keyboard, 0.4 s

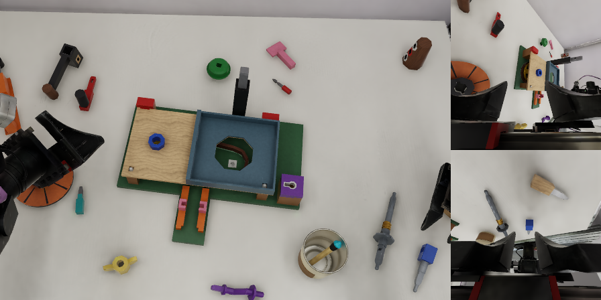R 422 798 245, -8 100 -5, 89 5 -46, 47. L -225 748 367, 39 43 81, 69 -72 5, 91. Camera 863, 4 90 44, 100 -4 0

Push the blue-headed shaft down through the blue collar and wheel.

R> x1 L> d1 r2 w1 i1
